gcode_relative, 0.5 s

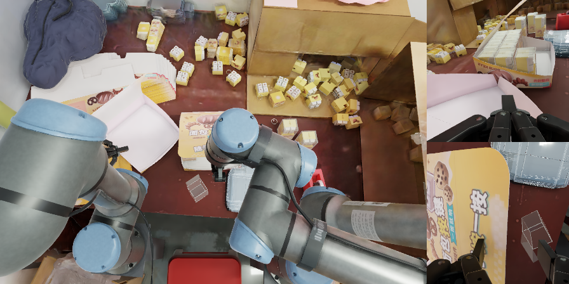R 251 -9 235, 13 11 -99, -98 -12 -14, 58. L 298 284 122, 44 -84 -31, -90 -41 -16, 0. Camera 20 -16 968, 36 2 -93, 8 -100 1

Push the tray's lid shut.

T1 G91 G1 X-31.0 Y-24.2 Z-67.5 A-3.6 B-1.9 C-0.1 S58.4
